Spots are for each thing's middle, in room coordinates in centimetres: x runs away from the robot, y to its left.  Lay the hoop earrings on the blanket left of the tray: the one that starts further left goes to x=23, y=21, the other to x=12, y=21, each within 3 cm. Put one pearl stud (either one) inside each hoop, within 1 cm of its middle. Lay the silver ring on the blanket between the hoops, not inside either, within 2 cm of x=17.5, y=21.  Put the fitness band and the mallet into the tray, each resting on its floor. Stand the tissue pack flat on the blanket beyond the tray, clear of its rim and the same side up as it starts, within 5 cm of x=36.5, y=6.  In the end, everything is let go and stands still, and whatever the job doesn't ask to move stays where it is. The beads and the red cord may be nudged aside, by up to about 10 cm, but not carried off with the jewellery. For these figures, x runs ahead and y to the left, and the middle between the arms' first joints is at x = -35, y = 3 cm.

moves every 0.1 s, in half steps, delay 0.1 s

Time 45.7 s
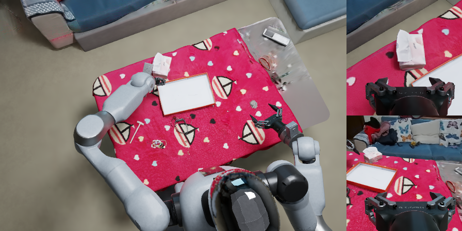C577 R599813335461558572587497550102e630773192 L473847387511590543597500474101e423733288

L463522373500512500500
L464522371497510499500
L462522371497510497500
L461520376499510498500
L459522375497508499500
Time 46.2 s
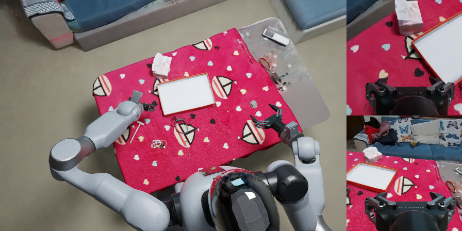C577 R599813335461558572587497550102e630773192 L460853352515590541594501465101e405728265

L463520375497508497500
L464520392499508498500
L467522401499508498500
L479522427e486508435
L483526447500502500500e493512456
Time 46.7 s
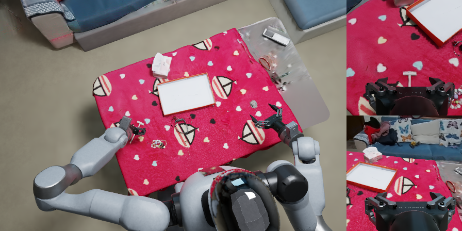C577 R599813335461558572587497550102e630773192 L449859324518590539591500458101e397727243

L494518473
L495512485
L498504494
L497502497
hold
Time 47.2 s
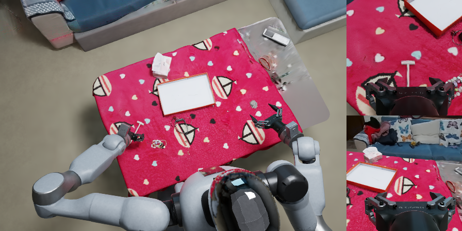C577 R599813335461558572587497550102e630773192 L448862319519590540590500457101e396728238

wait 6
L500508500500500500460
L503516503500502500460
L506526506500502500460
L507532508500502500460
L504526505498502501470
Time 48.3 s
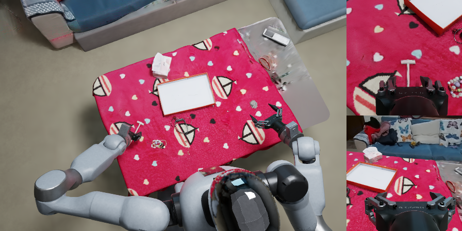C577 R599813335461558572587497550102e630773192 L448866320519590539590500456054e397730241

L501518504500500500483
L501510502500500500494
L502504499
hold
hold
